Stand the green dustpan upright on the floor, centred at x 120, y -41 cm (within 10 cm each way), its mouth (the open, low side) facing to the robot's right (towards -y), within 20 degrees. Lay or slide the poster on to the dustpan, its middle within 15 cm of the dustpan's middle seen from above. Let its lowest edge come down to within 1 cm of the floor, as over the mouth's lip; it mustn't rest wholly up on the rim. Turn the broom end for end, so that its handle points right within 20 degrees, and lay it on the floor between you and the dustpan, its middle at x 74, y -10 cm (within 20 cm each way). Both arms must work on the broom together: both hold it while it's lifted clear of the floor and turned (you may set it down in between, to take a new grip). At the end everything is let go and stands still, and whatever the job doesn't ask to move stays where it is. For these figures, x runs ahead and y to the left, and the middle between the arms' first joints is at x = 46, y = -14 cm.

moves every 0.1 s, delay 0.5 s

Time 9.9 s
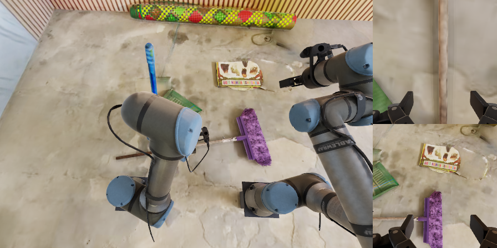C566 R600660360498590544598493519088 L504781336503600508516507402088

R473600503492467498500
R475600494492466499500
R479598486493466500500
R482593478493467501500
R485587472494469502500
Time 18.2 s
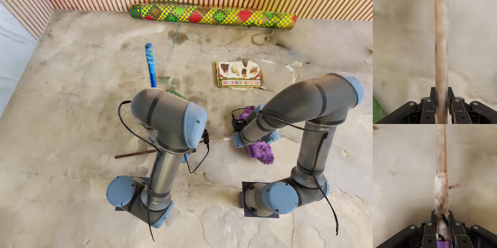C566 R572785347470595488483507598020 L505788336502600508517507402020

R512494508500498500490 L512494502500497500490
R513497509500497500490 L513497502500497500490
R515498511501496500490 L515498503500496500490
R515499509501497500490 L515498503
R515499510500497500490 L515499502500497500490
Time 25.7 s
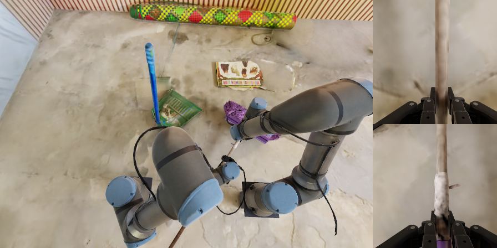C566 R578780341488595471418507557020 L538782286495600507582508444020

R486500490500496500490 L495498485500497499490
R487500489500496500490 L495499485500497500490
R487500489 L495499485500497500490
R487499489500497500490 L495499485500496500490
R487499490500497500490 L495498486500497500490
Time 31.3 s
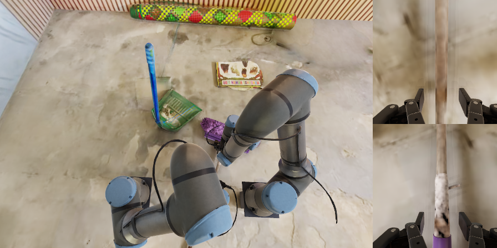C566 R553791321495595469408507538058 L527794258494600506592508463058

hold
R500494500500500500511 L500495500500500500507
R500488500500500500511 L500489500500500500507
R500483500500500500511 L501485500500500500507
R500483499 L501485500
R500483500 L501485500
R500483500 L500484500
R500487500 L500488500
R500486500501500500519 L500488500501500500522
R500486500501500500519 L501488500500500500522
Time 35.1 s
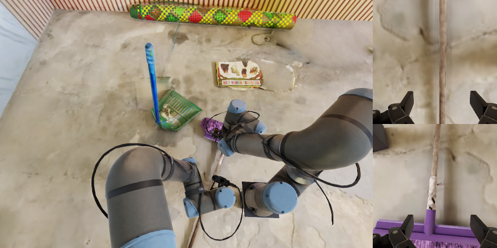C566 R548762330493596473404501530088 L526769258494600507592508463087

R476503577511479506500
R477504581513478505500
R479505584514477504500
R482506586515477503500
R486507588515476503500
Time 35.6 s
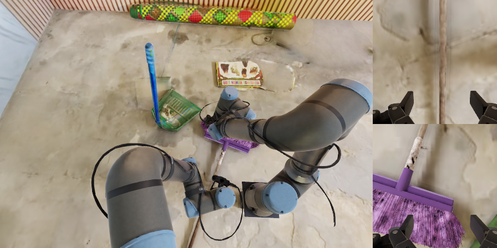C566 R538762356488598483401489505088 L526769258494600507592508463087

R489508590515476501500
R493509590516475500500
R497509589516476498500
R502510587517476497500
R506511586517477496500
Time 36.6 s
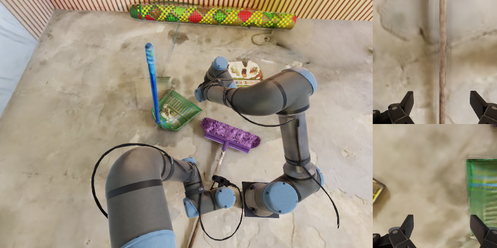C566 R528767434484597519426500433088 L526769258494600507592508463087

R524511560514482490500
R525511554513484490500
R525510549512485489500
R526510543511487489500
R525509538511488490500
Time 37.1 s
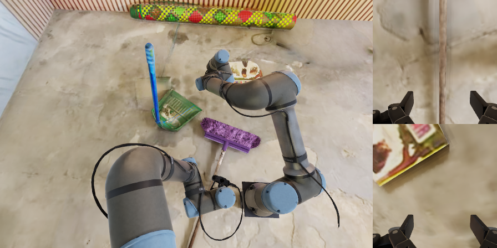C566 R535772469485592537454527415088 L526769258494600507592508463087

R523508532509490491500
R521507527508491492500
R519505522506493492500
R516505517505494494500
R512504512503496495500
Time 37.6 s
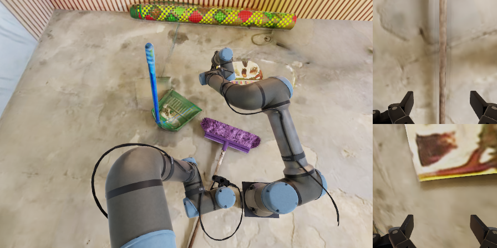C566 R546776491489585551481549415088 L526769258494600507592508463087

R508504507502497498500
R504502503
R502502500
hold
hold
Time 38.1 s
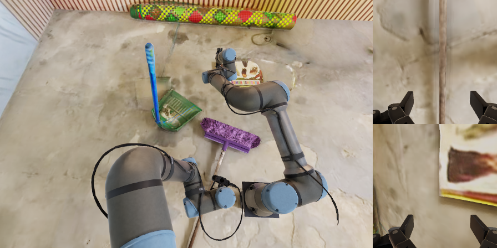C566 R554777502493580559498559419088 L526769258494600507592508463087

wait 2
R496505500500500500460
R492510500500500500460
R489513500500500500460
R490511500500500500460
R491511500500500500460
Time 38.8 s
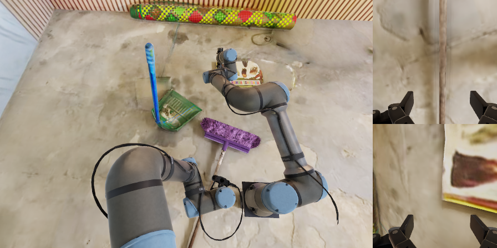C566 R556778503492580560500560420088 L526769258494600507592508463087

R491512500500500500460
R490514500500500500467
R493511500500500500481
R495512500500500500493
R498513500
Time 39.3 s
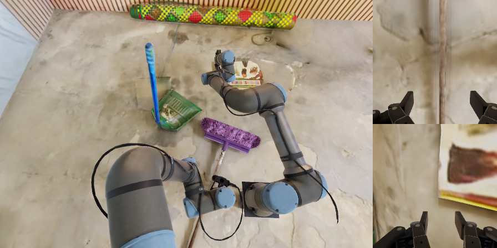C566 R553782503492580560500560420040 L526769258494600507592508463087

R498512500
R499512500
R500513500
R500512500
R502509500
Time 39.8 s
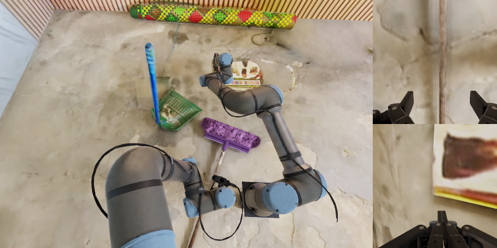C566 R550787503492580560500560420000 L526769258494600507592508463087

R505506501
R510505501
R515503502
R517501502500502500500
R517500503500504500500
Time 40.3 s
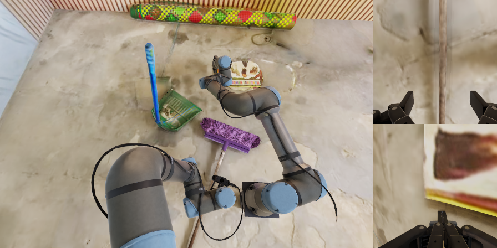C566 R550793503492580560500560420000 L526769258494600507592508463087

R516500503500505500500
R516500503499505500500
R517500503499505500500
R517500504499505500500
R516501503500504499500
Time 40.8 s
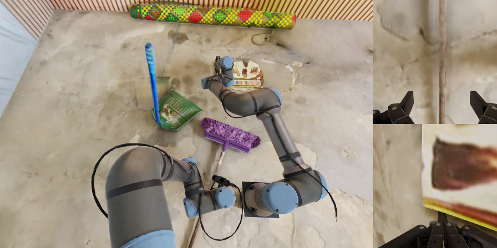C566 R555794504493580560500560420000 L526769258494600507592508463087

R515501503499504500500
R516501502499504500500
R518501503499505500500
R517501503500505500500
R517501503500505500500
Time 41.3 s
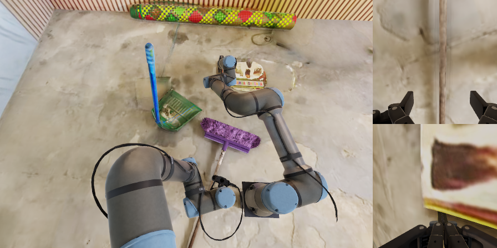C566 R562794505497580560494559420000 L526769258494600507592508463087

R517501502499504500500
R518500502499504500500
R518500502499504500500
R518501502500505500500
R517501503499505500500
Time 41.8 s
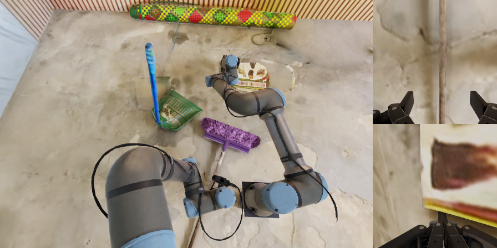C566 R569794506501581559488559420000 L526769258494600507592508463087

R518501502499505500500
R517500502499504500500
R518501501499504500500
R517500501499504500500
R518501501499505500500
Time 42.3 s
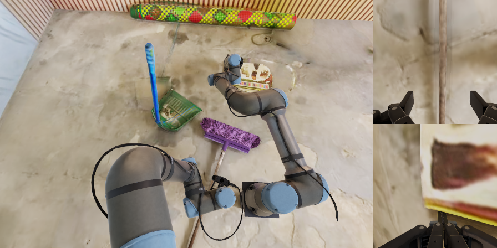C566 R576794507505581558483558420000 L526769258494600507592508463087

R517501501499505500500
R518500501499505500500
R518500500498504501500
R518501500498504501500
R517500501498504501500
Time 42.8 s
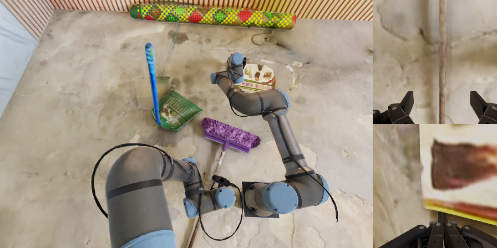C566 R584794507508582556478557421000 L526769258494600507592508463087

R517500500499505500500
R518501499498505500500
R518501498498505500500
R517499499499504501500
R517501498499504501500
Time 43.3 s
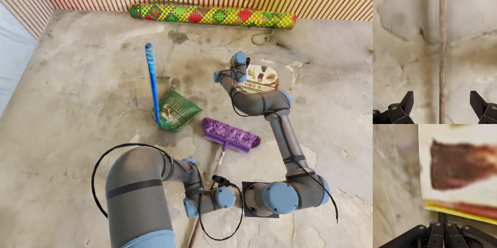C566 R591794507511583554472555421000 L526769258494600507592508463087

R517499498499504501500
R517497499498504501500
R517497498498504500500
R517496498499505500500
R517498497499505500500
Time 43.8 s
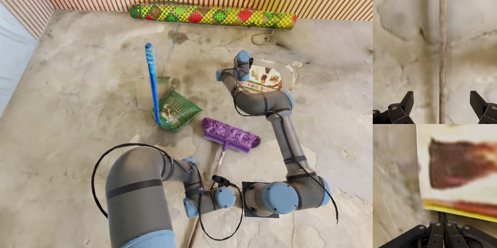C566 R598795506514585551467553422000 L526769258494600507592508463087

R517497497499505501500
R517497497499504501500
R516496496499504501500
R516497495499504501500
R517497495499504501500
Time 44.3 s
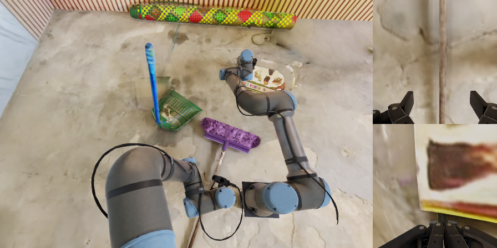C566 R606795505517586548461550423000 L526769258494600507592508463087

R517497496499504501500
R516497495499504501500
R516497495498504501500
R516497494499504501500
R516497495499504501500
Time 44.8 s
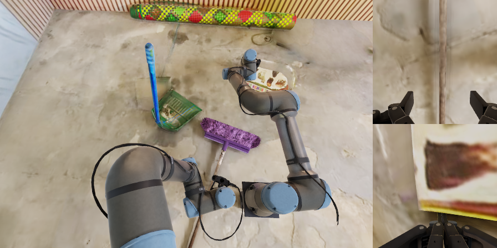C566 R613795503519587545456548425000 L526769258494600507592508463087

R515496494499504501500
R514496495499504501500
R513497495499503501500
R512497496499503501500
R511497497
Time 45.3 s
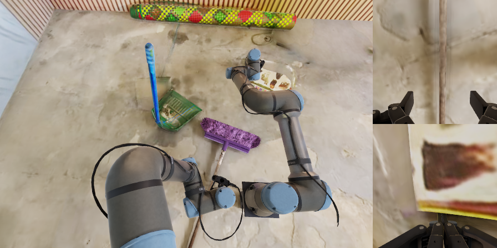C566 R620795500520589542450546426000 L526769258494600507592508463087

R508497497499502500500
R501492501
R495487505
R491484508
R490483508
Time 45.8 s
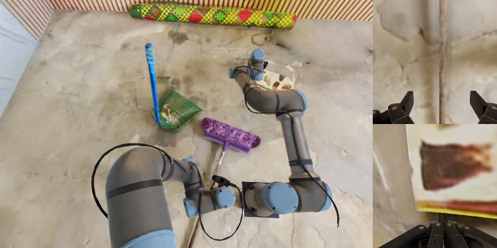C566 R625795497521590539446544428000 L526769258494600507592508463087

R490483508
R493487506
R496492504
R499496501
R499496501
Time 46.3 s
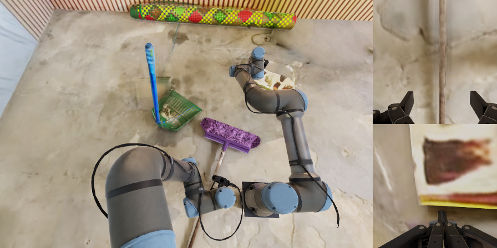C566 R625792498521590538445543428000 L526769258494600507592508463087

R499497501
R499498501
hold
hold
hold
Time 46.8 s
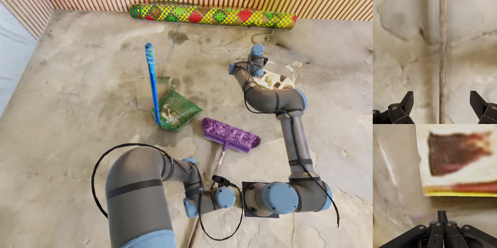C566 R623789499521590538445543428000 L526769258494600507592508463087

hold
R496500495499499503540
R493500490497498505540
R491500485496498507540
R493499485496498507540
R494500487497498506540
R494500488497498506540
R494500488496497506540
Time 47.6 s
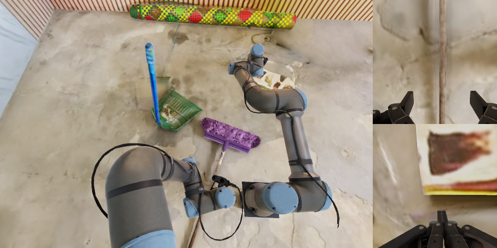C566 R622789499519591538445542428006 L526769258494600507592508463087

R493500485495497507528
R493500485495497507516
R494501487496498505500
R494500488497498505500
R493500487496498506500
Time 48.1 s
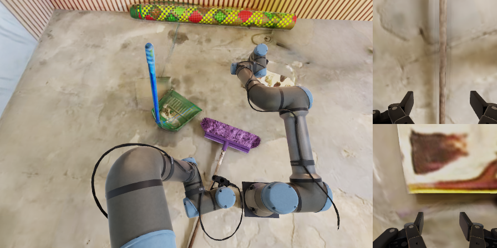C566 R618789493509594533444532424066 L526769258494600507592508463087

R492500485496497507500
R492500485495497507500
R494500487497497506500
R494500488496498506500
R494501487496498506500
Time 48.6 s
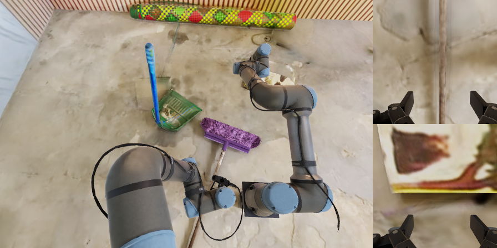C566 R614789487499596527444522420088 L526769258494600507592508463087

R493501485495497507500
R493500485496497507500
R494500488497498506500
R496505490497499504500
R497510492498499503500
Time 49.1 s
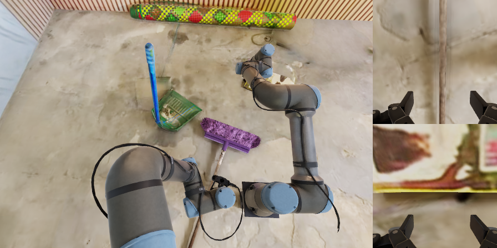C566 R610790481488597521446511417088 L526769258494600507592508463087

R498513492498498503500
R499517494
R501518496
R502518498
R504514498
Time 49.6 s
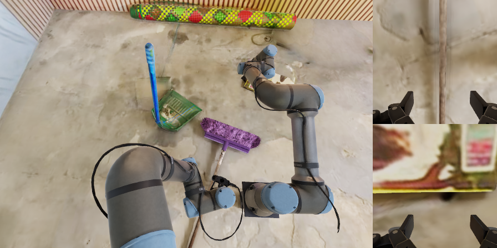C566 R607790476479596515448502415088 L526769258494600507592508463087

R506511496
R509507495
R511505493
R510503490500498500500
R508501486500496500500
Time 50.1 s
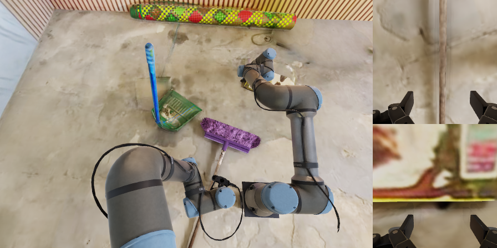C566 R607797474476596514449500414088 L526769258494600507592508463087

R505499489500496500500
R506498489500497500500
R506499488500496500500
R507499485500495500500
R508499486500495500500
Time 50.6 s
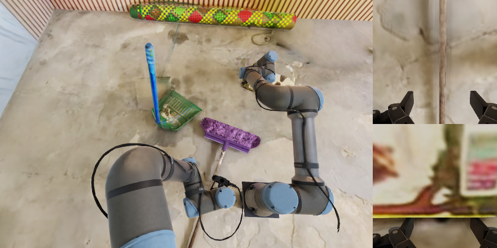C566 R610799471476596513450500413088 L526769258494600507592508463087

R509499486500495500500
R509499485500495501500
R507499488500495501500
R507500488500496500500
R508499488500495500500
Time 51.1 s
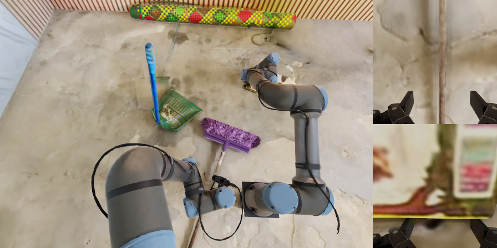C566 R612799465476596512456500410088 L526769258494600507592508463087

R510499485500495500500
R509499487501495500500
R508500487501496500500
R509500487500495500500
R511499485500495500500
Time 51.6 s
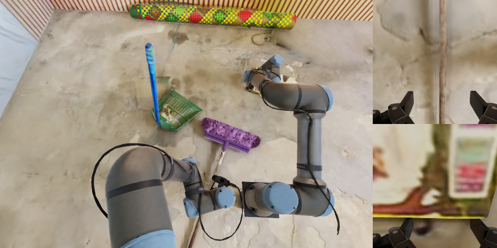C566 R615799459474596510463499407088 L526769258494600507592508463087

R510499487500495500500
R510499487500495500500
R511500488500495500500
R511500486500495500500
R510500488500496500500
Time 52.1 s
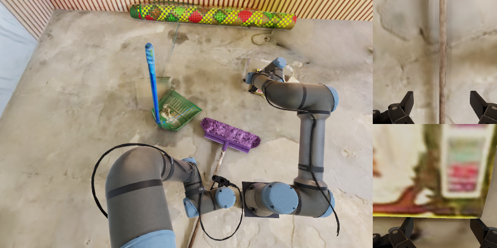C566 R618799453474596508470500404088 L526769258494600507592508463087

R510499489500495500500
R511499488500495500500
R512499486500494500500
R510500488500496500500
R510500488500495500500
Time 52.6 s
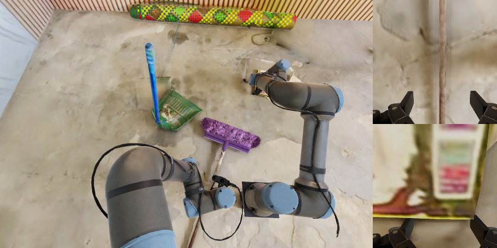C566 R622799448473596506478500402088 L526769258494600507592508463087

R511500488500495500500
R513499487500494500500
R512499489500496500500
R512500489500496500500
R513500489500496500500
